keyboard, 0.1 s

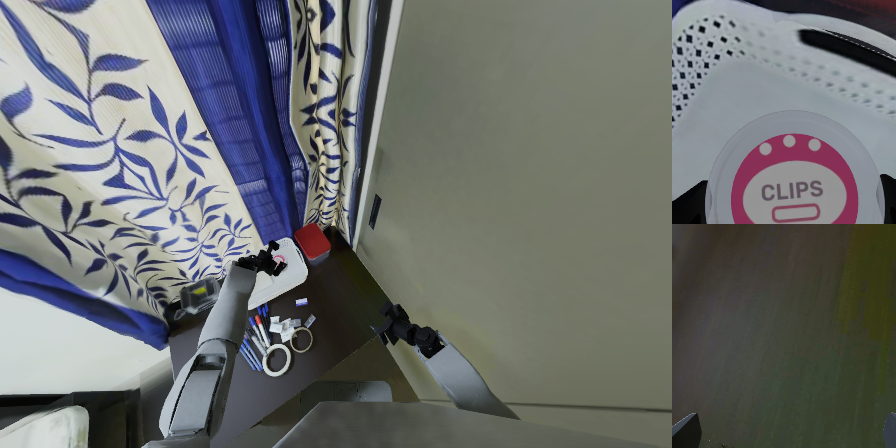R 173 872 207, -49 71 50, 71 0 71, 89. L -270 909 468, 37 77 52, 82 0 -57, 84. Base. Camera 1005, 0 80 60, 100 0 0

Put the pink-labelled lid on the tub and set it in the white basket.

L> d1 f3 x16
